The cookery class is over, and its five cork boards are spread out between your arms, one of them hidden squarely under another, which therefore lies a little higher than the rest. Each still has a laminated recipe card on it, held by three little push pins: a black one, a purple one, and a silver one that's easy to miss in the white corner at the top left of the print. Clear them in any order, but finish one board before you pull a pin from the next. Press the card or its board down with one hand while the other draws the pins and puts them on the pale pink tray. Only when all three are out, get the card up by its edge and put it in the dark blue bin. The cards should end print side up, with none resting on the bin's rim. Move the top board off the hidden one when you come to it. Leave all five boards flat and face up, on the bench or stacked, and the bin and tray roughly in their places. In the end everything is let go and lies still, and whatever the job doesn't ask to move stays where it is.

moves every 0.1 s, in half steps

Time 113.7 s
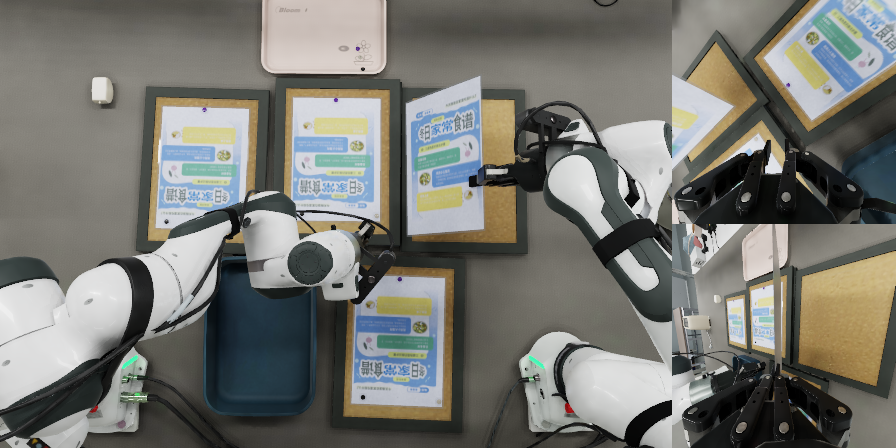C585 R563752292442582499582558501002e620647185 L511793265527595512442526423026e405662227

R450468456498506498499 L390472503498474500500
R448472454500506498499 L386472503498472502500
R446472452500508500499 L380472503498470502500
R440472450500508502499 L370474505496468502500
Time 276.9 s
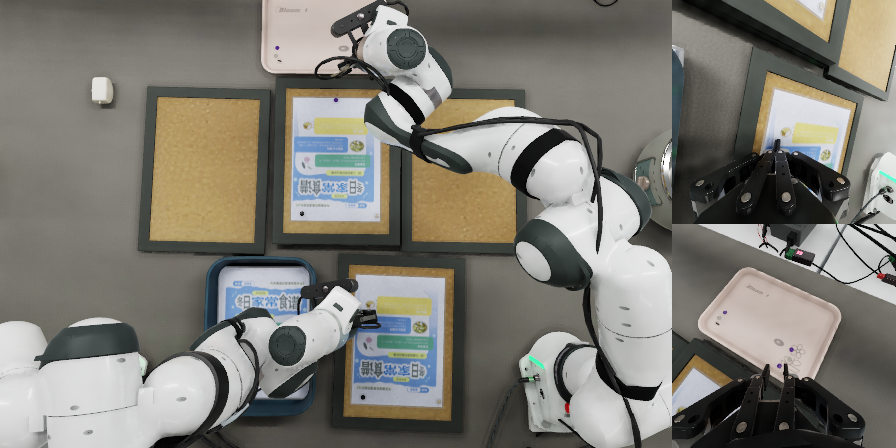C585 R510801375480592534587501549026e593701266 L516812225542590508589457518000e423670207

R512484446496508500500 L496512500
R522480418494512500500 L496512500
R529478404494512498500 L496512500
R539478390494514496500 L496512500
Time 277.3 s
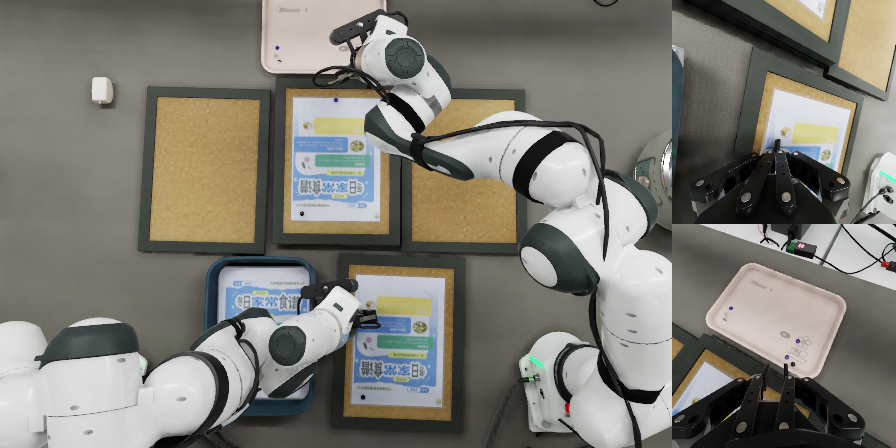C585 R509800368479593532589504546026e593696264 L516812225542590508589457518000e423670207

R549478384494514496500 L496512500
R557480382494516496500 L496512500
R557482404496514496500 L496512500
R559484404498514496500 L496512500
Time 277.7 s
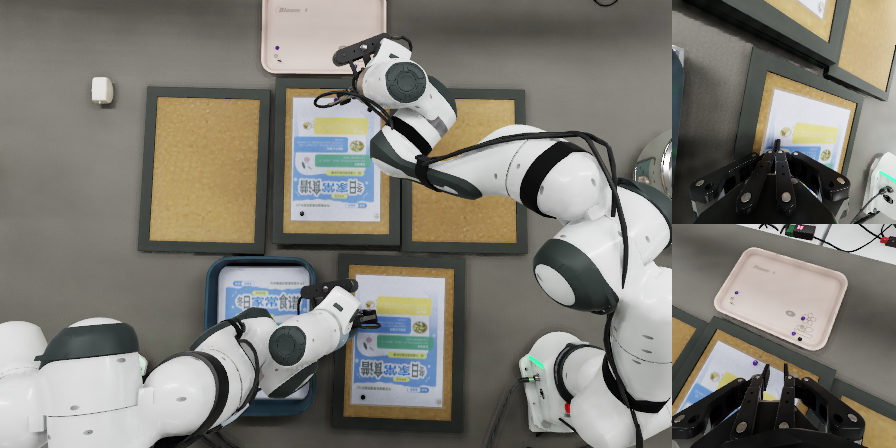C585 R511799354481594529591506540026e594685258 L516812225542590508589457518000e423670207

R559484402498514496500 L496512500
R559486392496516496500 L496512500
R552486408498514496500 L496512500
R555482406498514496500 L496512500
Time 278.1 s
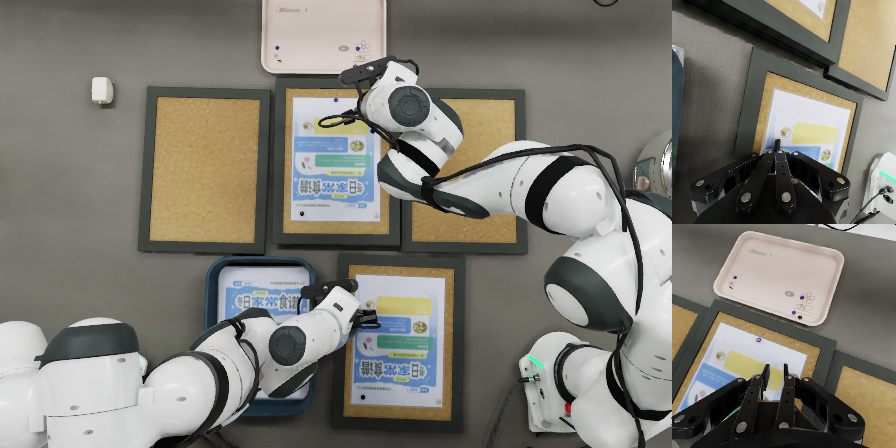C585 R514800342483595528593507535026e595677253 L516812225542590508589457518000e423670207

R555482404498514496500 L496512500
R557482396498516498500 L496512500
R552482412498514498500 L496512500
R554482408498514498500 L496512500
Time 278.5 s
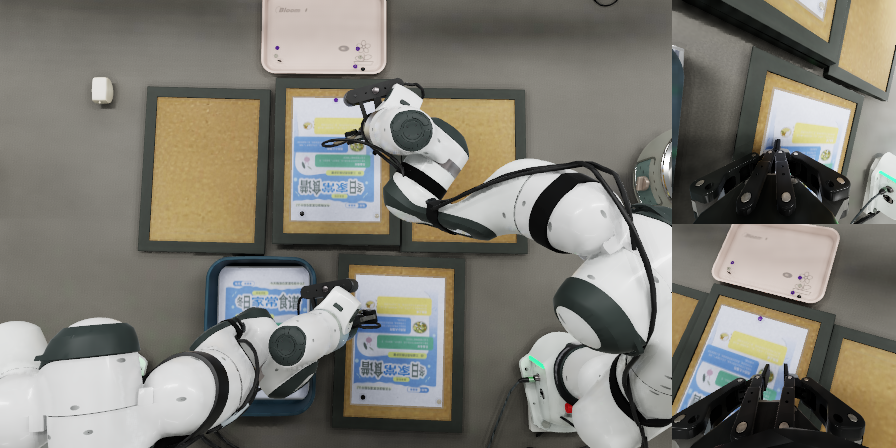C585 R516799330485595526595507529026e595671247 L516812225542590508589457518000e423670207

R557482406498514498500 L496512500
R559482398498516498500 L496512500
R554482414500514498500 L496512500
R554482410500514498500 L496512500
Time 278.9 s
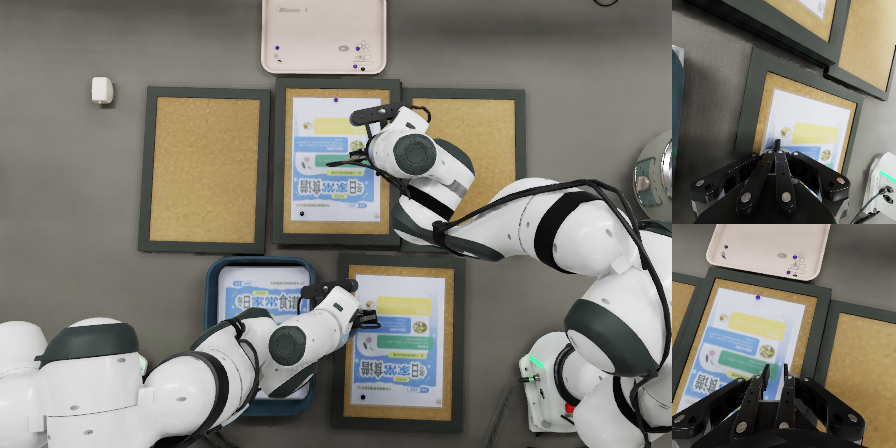C585 R519800318487596524597507524026e596666241 L516812225542590508589457518000e423670207

R554480408500514498500 L496512500
R557482398498516500500 L496512500
R552482414500512500500 L496512500
R554480412500512500500 L496512500
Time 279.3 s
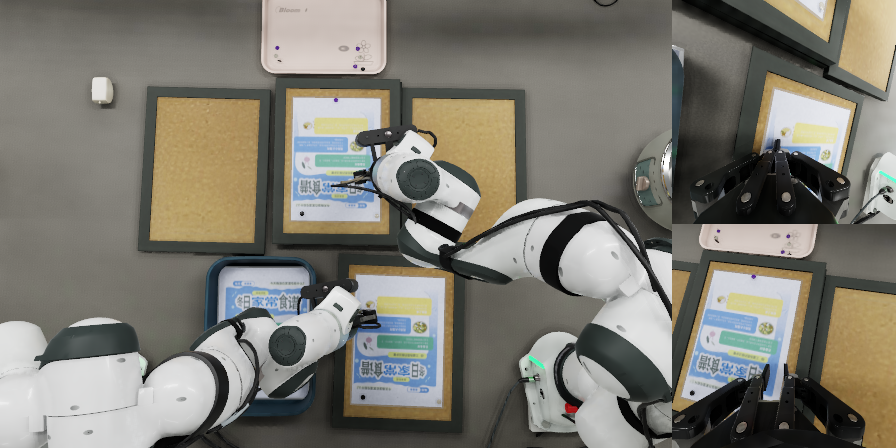C585 R522800306488597522598508518026e597662235 L516812225542590508589457518000e423670207

R556480410500514500500 L496512500
R559482402498516500500 L496512500
R552482416500512500500 L496512500
R552480414500512500500 L496512500
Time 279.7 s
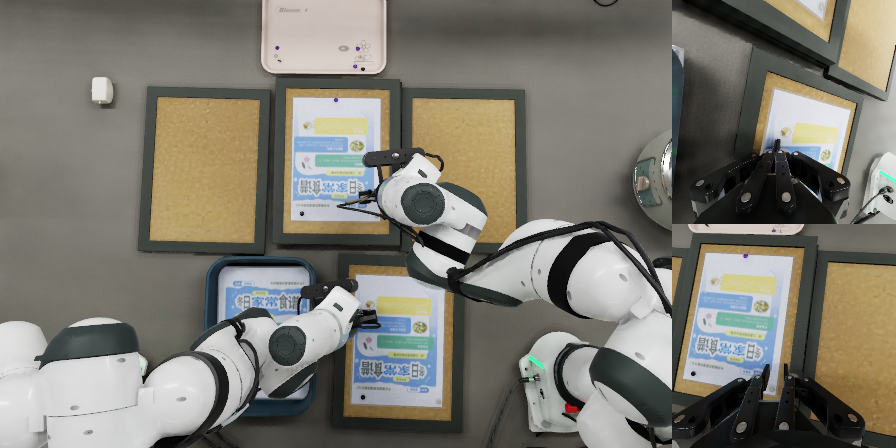C585 R525800294490597520599508512026e599658229 L516812225542590508589457518000e423670207

R554480412500514500500 L496512500
R557482402500516500500 L496512500
R552482418500512500500 L496512500
R552480414500512500500 L496512500
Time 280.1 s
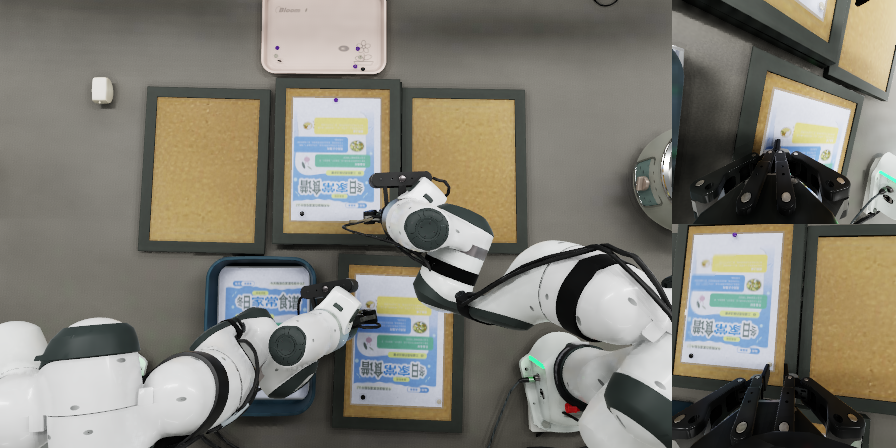C585 R528800282492598518600507506026e602655223 L516812225542590508589457518000e423670207

R552480412500512502500 L496512500
R555482404498516502500 L496512500
R550482418500512502500 L496512500
R550482414500512502500 L496512500
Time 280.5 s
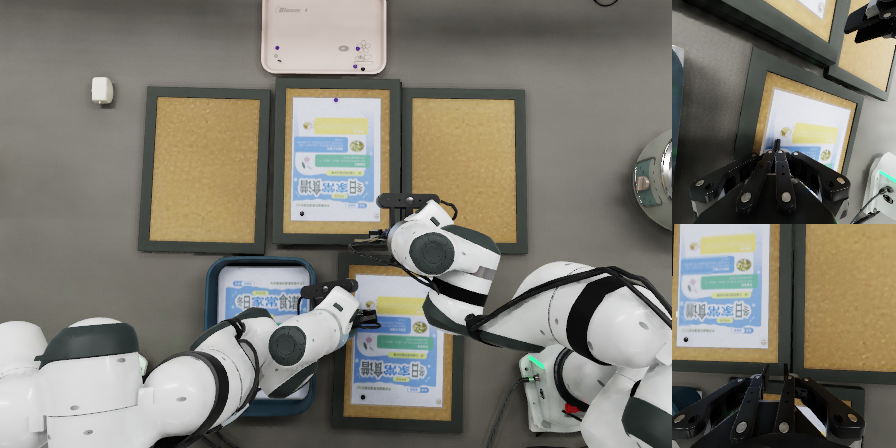C585 R531799270493598516600507500026e604652218 L516812225542590508589457518000e423670207

R548482410498514502500 L496512500
R551482400498516502500 L496512500
R546482414498512502500 L496512500
R548482410498514502500 L496512500
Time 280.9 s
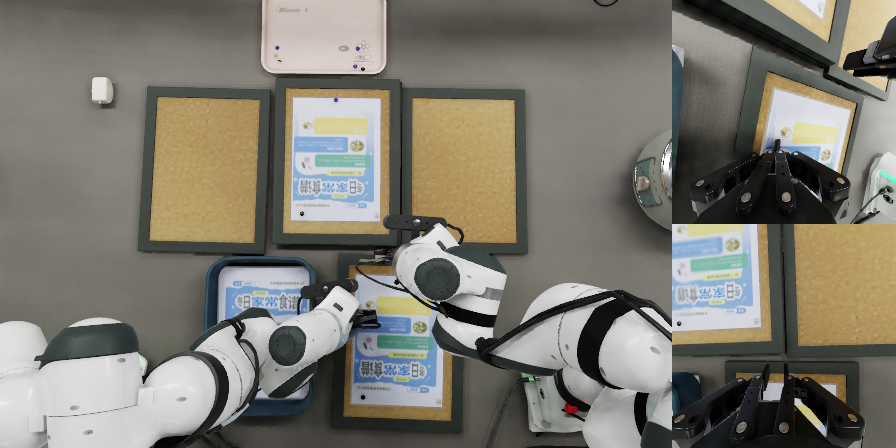C585 R534799259494599515600507495026e608650213 L516812225542590508589457518000e423670207

R549482406498516502500 L496512500
R551484396496518502500 L496512500
R546484412496514502500 L496512500
R546484410496514502500 L496512500
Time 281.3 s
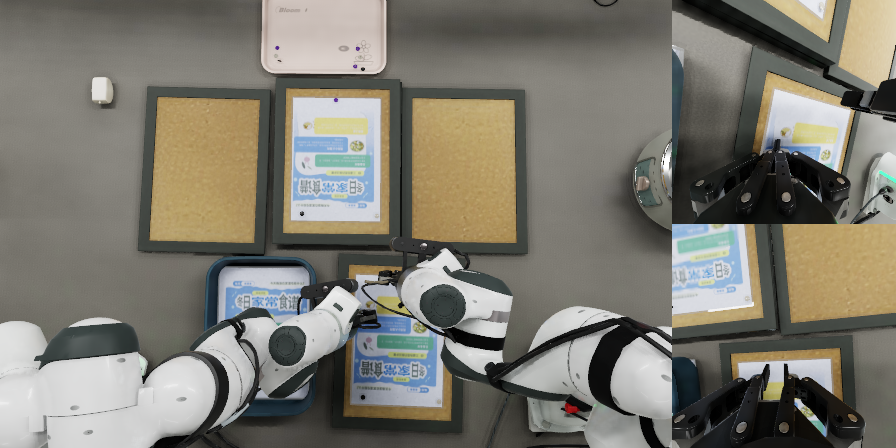C585 R536799246494599513599507490026e611648208 L516812225542590508588457518000e423670207

R546482410496516502500 L496512500
R547484400496518500500 L496512500
R542484416498516500500 L496512500
R538484414498516500500 L496512500
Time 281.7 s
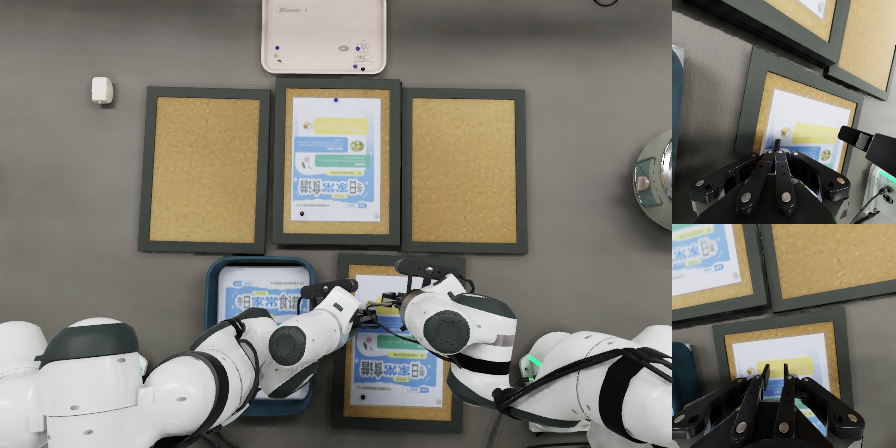C585 R538799234495599510598507484026e614647203 L516812225542590508588457518000e423670207

R532484414498518500500 L496512500
R531486406498518500500 L496512500
R528486422498516500500 L496512500
R522488422498516500500 L496512500
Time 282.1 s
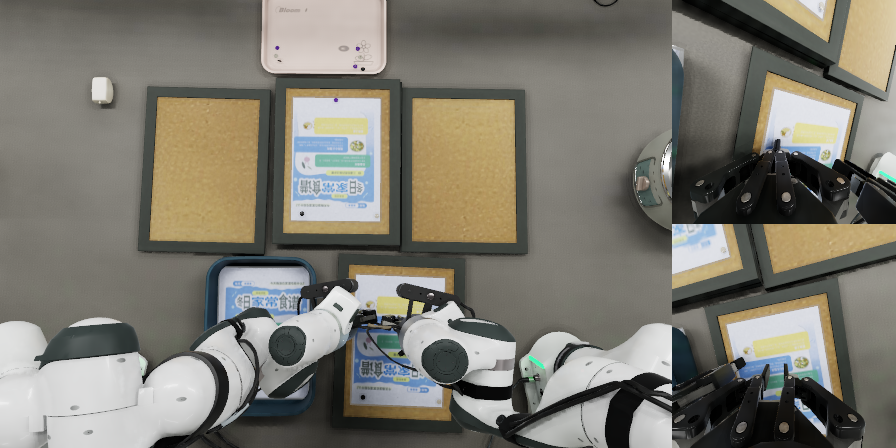C585 R537799221495600508597506478026e616647199 L516812225542590508588457518000e423670207

R514488422498518498500 L496512500
R508488416498520498500 L496512500
R508488432498516498500 L496512500
R494486434498516498500 L496512500
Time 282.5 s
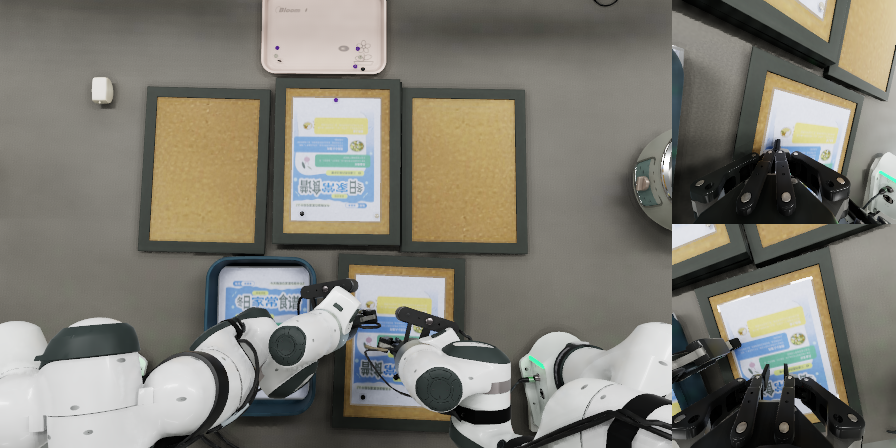C585 R536798208496600506596505471026e616647197 L516812225542590508588457518000e423670207

R484488436498516498500 L496512500
R472490430496518498500 L496512500
R478496442496516498500 L496512500
R472504440496516496500 L496512500
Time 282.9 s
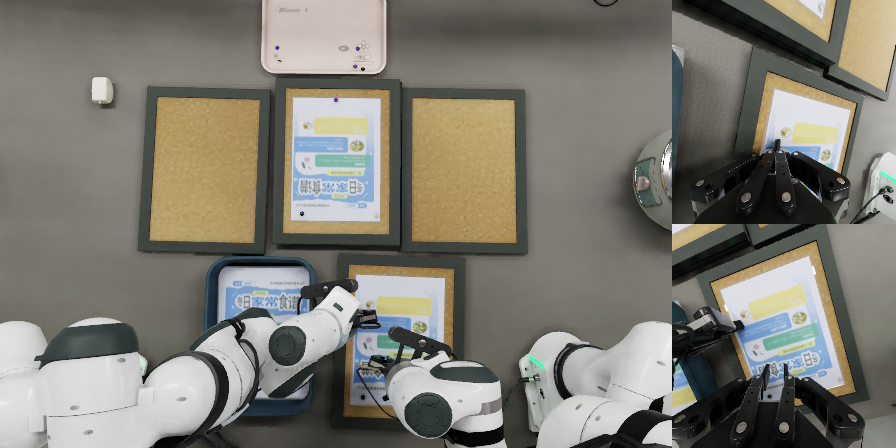C585 R530796199496600505594506466026e614647196 L516812225542590508588457518000e423670207

R468510438496518494500 L496512500
R458514430494518494500 L496512500
R466514444496514494500 L496512500
R464520444496514494500 L496512500
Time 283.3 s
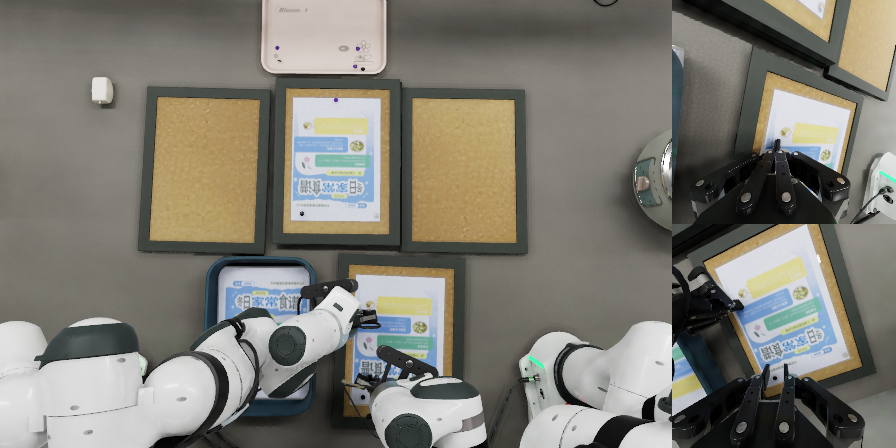C585 R523796188497600502591504459026e608648196 L516812225542590508588457518000e423670207

R466524450498516494500 L496512500
R466524452498516494500 L496512500
R472522460500512494500 L496512500
R482530474500510494500 L496512500
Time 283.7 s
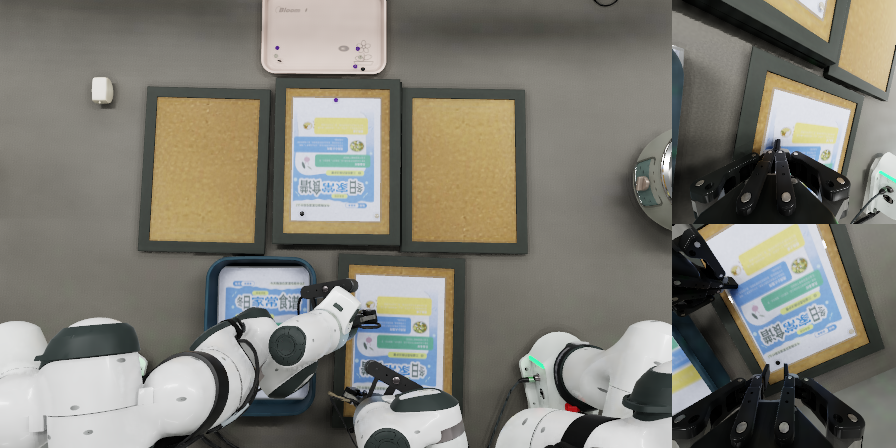C585 R517798180498600499589501454026e601651198 L516812225542590508588457518000e423670207

R492534488502508496500 L496512500
R500538498504506496500 L496512500
R502536502504504498500 L496512500
R502528506 L496512500
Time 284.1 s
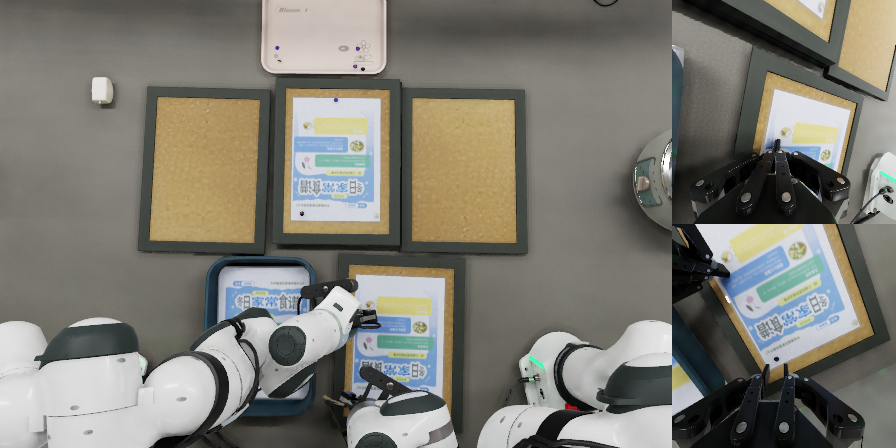C585 R516803177501600498588499452026e595653199 L516812225542590508588457518000e423670207

R502526510 L496512500
R502524512 L496512500
R504524514504504502500 L496512500
R504526514 L496512500
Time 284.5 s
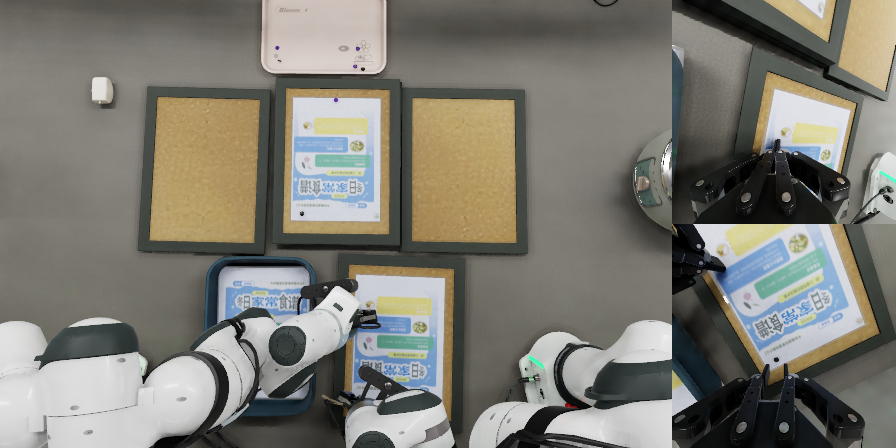C585 R515805176501600498588498452026e592654199 L516812225542590508588457518000e423670207

R504522514 L496512500
R506516514 L496512500
R506510514 L496512500
R506506514 L496512500
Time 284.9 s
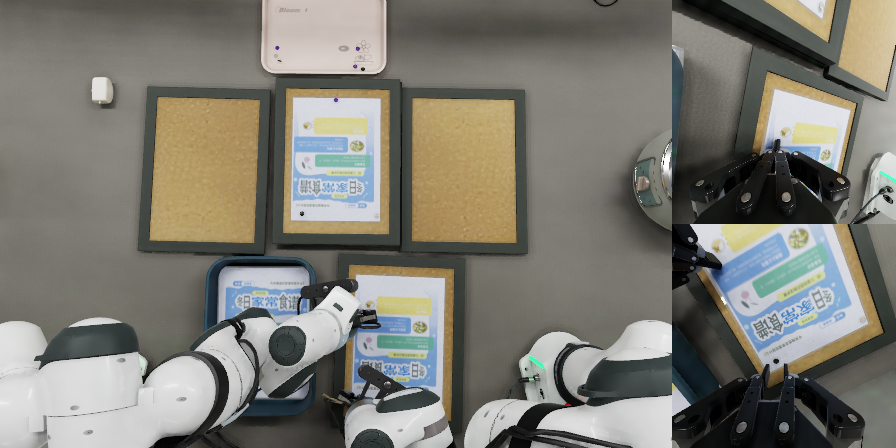C585 R515807176501600498587498451026e591655200 L516812225542590508588457518000e423670207

R506506514506502502500 L496512500
R506506514506502502500 L496512500
R506504512 L496512500
R508504508 L496512500
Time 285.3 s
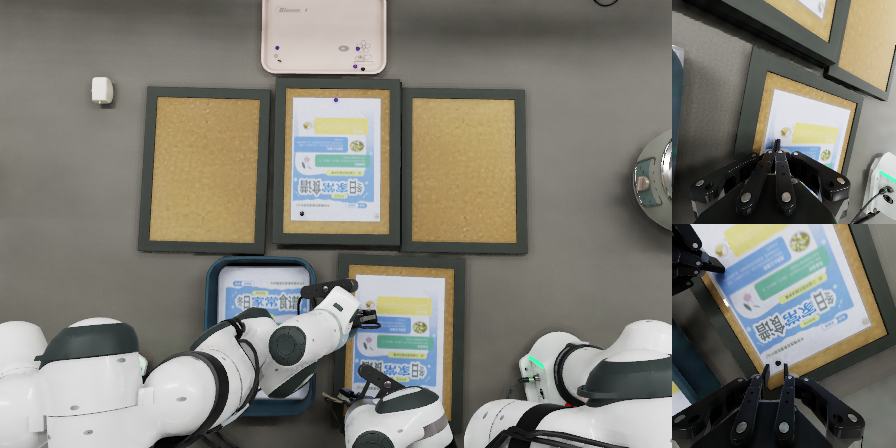C585 R515807177500600500587500451026e591655199 L516812225542590508588457518000e423670207

R508502504 L496512500
R508502504 L496512500
R506500502 L496512500
R504498502 L496512500
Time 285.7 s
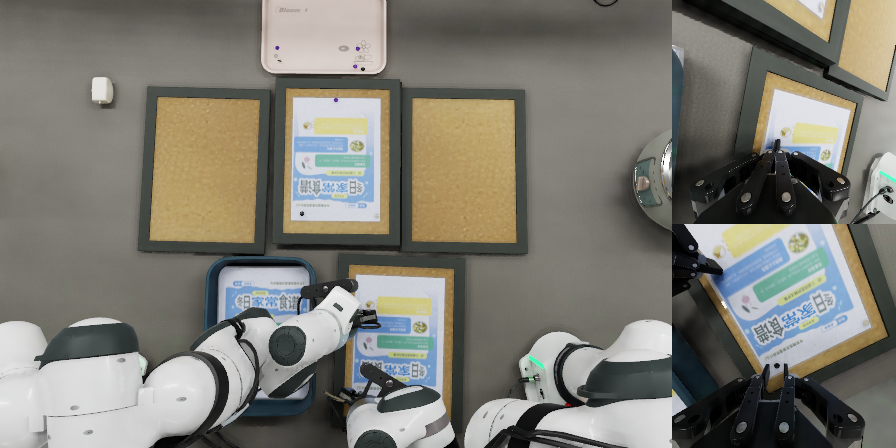C585 R516808178500600500587500451026e590655199 L516812225542590508588457518000e423670207

L496512500
R500496500 L496512500
R500496500 L496512500
R500496500 L496512500
R500496500 L496512500
R500496502 L496512500
R500496502 L496512500
R500496500 L496512500
R500496500 L496512500
R500498502 L496512500
R500500502 L496512500
R500502500 L496512500
R500506500 L496512500
R500510500 L496512500
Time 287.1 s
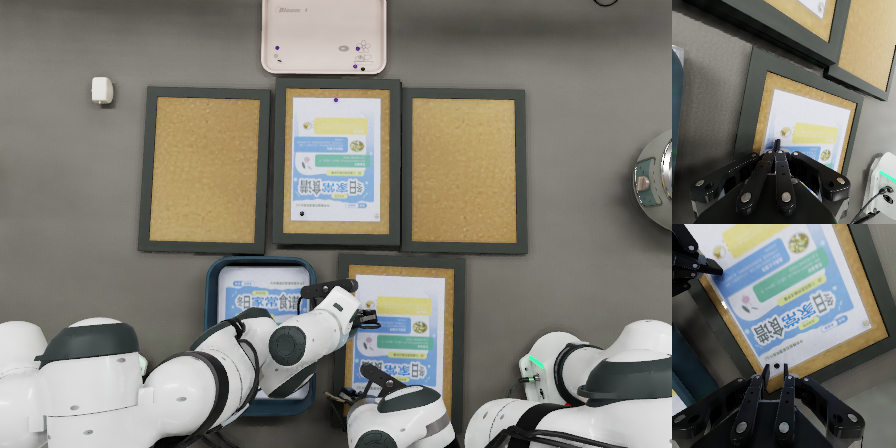C585 R516808178500600500587500451026e591655199 L516812225542590508588457518000e423670207

R500514500 L496512500
R500518500 L496512500
R500522500 L496512500
R500524498 L496512500
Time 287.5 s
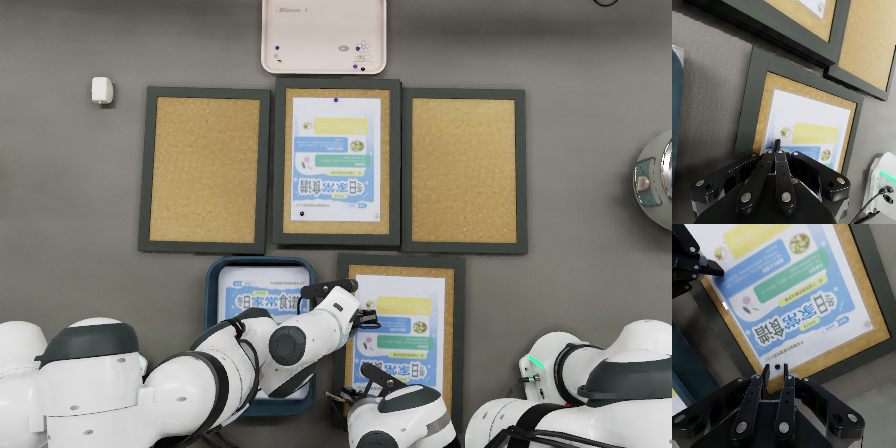C585 R516808178499600501587501451026e590655199 L516812225542590508588457518000e423670207

R498526496 L496512500
R498528496 L496512500
R498528496 L496512500
R498528496 L496512500
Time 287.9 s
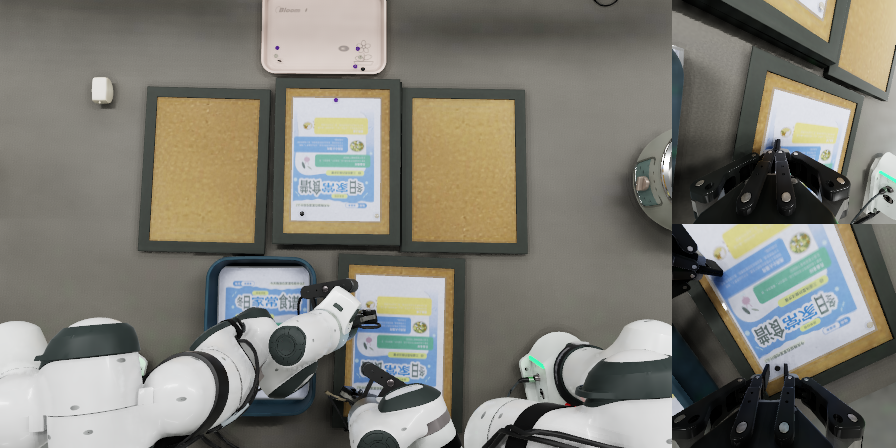C585 R516809178499600501587501451026e590656199 L516812225542590508588457518000e423670207

R498528494 L496512500
R498526494 L496512500
R496526494 L496512500
R496524494 L496512500
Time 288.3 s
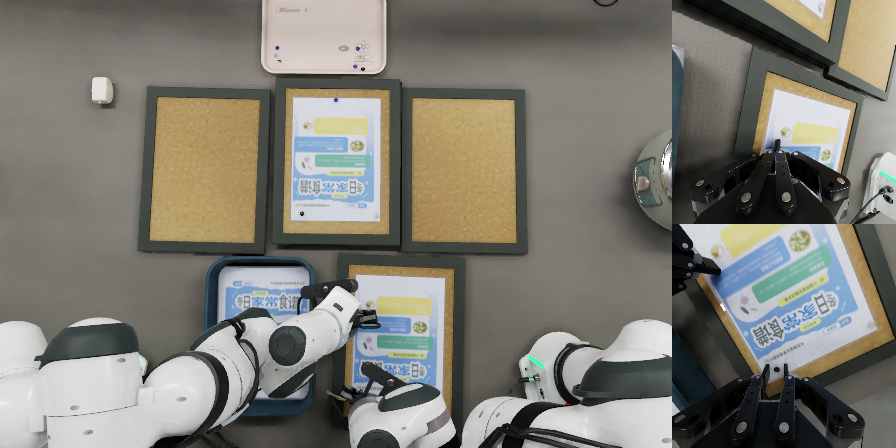C585 R516810178499600501587501451026e589656199 L516812225542590508588457518000e423670207

R496524496 L496512500
R496524496 L496512500
R496524496 L496512500
R496524496 L496512500
R496522494 L496512500
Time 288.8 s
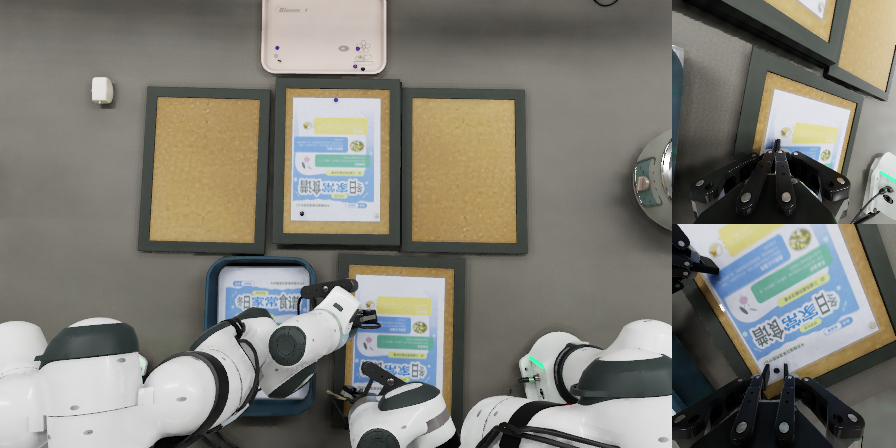C585 R516811178499600501587501451026e588656199 L516812225542590508588457518000e423670207

R496520494 L496512500
R494514496 L496512500
R492506498 L496512500
R494504498 L496512500
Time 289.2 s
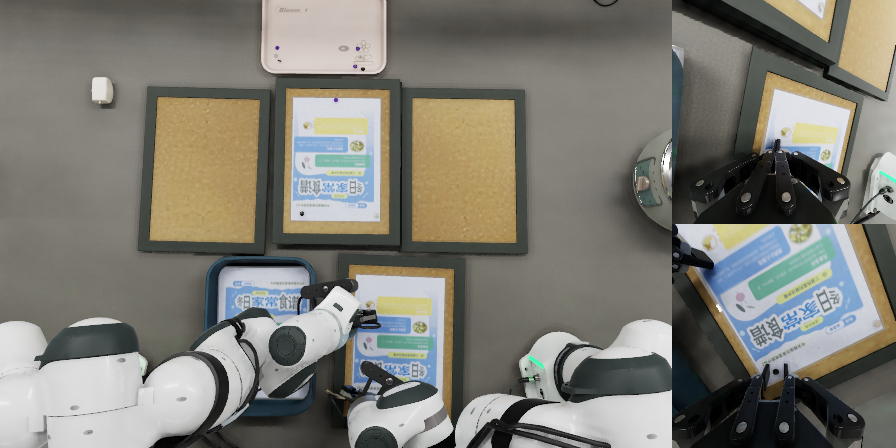C585 R516813178500600500587500450026e587658200 L516812225542590508588457518000e423670207

R498502500500500500474 L496512500
R500502500500500498474 L496512500
R502502500500500498475 L496512500
R504504502500500498491 L496512500
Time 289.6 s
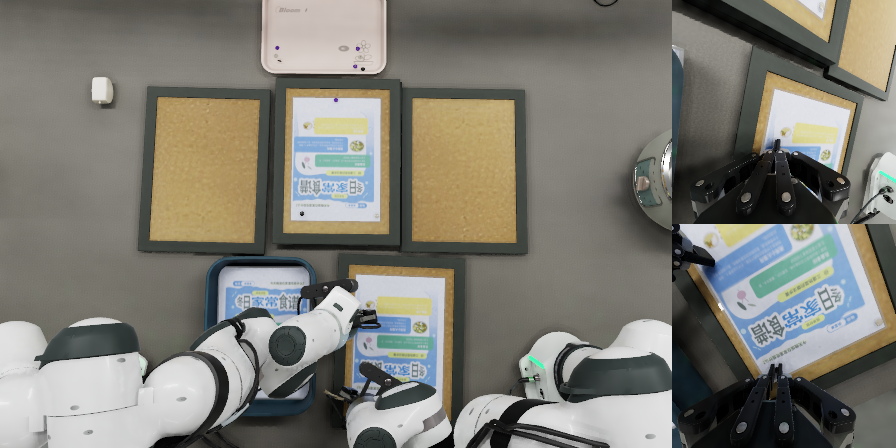C585 R515813177500600500587500451009e586658200 L516812225542590508588457518000e423670207

R504504502500500498491 L496512500
R504504502500500498491 L496512500
R504504502 L496512500
R504504502 L496512500
R504504502 L496512500
R504504502 L496512500
R504504502 L496512500
R504504502 L496512500
R504504502 L496512500
R504504502 L496512500
R504504502 L496512500
R504504502 L496512500
R504504502 L496512500
R504504502 L496512500
R504504502 L496512500
R504504502 L496512500
R504504502 L496512500
R504504502 L496512500
R504504502 L496512500
R504492502 L496512500
R504480502 L496512500
R504462502 L496512500
R504444502 L496512500
R506426504 L496512500
R506412508 L496512500
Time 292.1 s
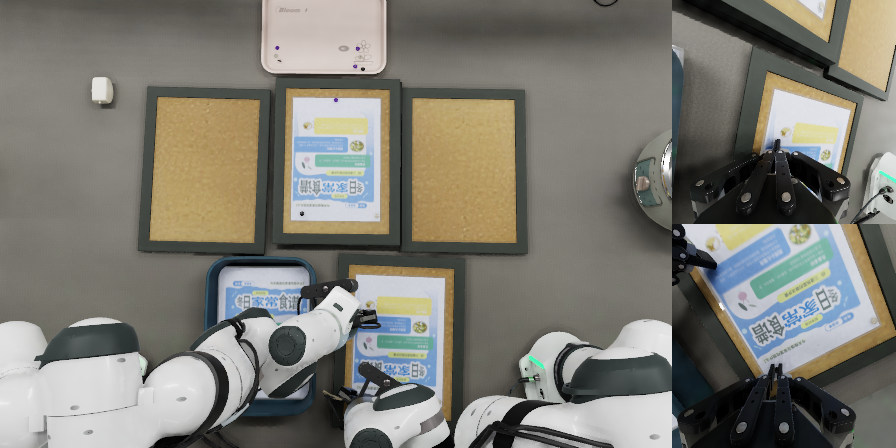C585 R515812177501600500586499450009e587657200 L516812225542590508588457518000e423670207

R524404530502492504491 L496512500
R544408550504488504491 L496512500
R552424552504488504491 L496512500
R570442564504486504491 L496512500
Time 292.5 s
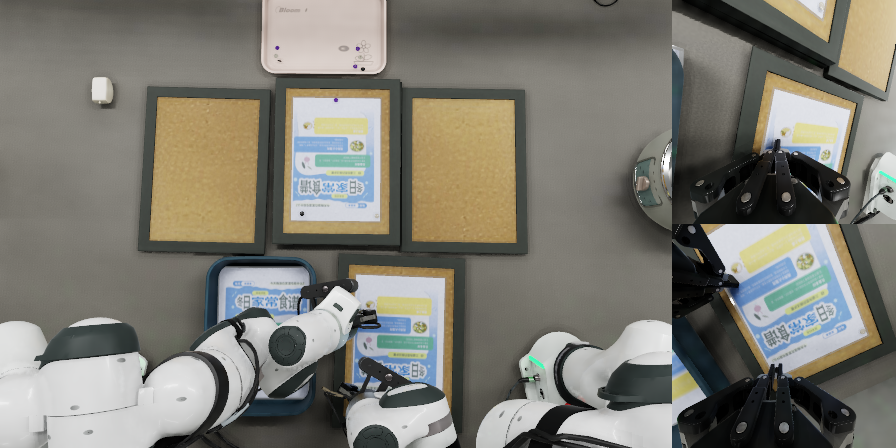C585 R516802183500600501588501453009e596653199 L516812225542590508588457518000e423670207

R578456570506486504491 L496512500
R584464578506484504491 L496512500
R568468564504488504491 L496512500
R566470568504488506491 L496512500
